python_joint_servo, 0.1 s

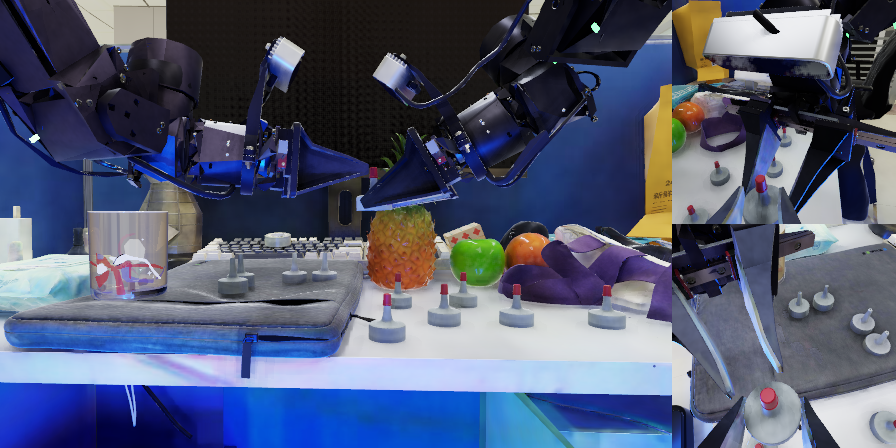R joints 16 109 74 -9 -47 -37, 428 -55 123, 27 83 -50, 95 -31 -1, 32. L joints -23 121 71 40 57 10, 425 -33 153, 17 -98 -8, -99 -17 1, 21. Camera -25 -14 116, 100 -1 -3, -1 -100 0
right.servo_j([0.280, 1.904, 1.291, -0.163, -0.824, -0.644])
right.gripper.move(0.032)
left.servo_j([-0.408, 2.112, 1.233, 0.706, 0.993, 0.171])
left.gripper.move(0.021)

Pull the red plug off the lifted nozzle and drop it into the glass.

right.servo_j([0.279, 1.903, 1.295, -0.178, -0.835, -0.648])
right.gripper.move(0.000)
left.servo_j([-0.434, 2.139, 1.271, 0.698, 0.951, 0.156])
left.gripper.move(0.022)
